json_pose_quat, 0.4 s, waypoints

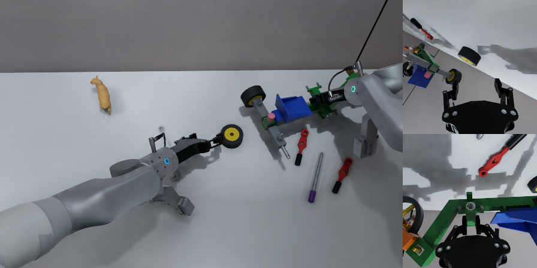R 673 -197 102, 42 28 -87, -39 92 11, 16. L 581 75 66, 62 -58 -54, 26 79 -56, 70. Camera 110 81 1052, 44 0 -90, 1 -100 0
{"right": {"position": [0.673, -0.197, 0.102], "rotation": [0.238, -0.178, 0.949, 0.103], "gripper": 0.016}, "left": {"position": [0.581, 0.075, 0.066], "rotation": [0.358, 0.014, 0.876, -0.324], "gripper": 0.070}}

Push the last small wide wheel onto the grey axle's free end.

{"right": {"position": [0.673, -0.196, 0.102], "rotation": [0.238, -0.179, 0.949, 0.103], "gripper": 0.000}, "left": {"position": [0.584, 0.038, 0.064], "rotation": [0.342, 0.187, 0.909, -0.149], "gripper": 0.071}}
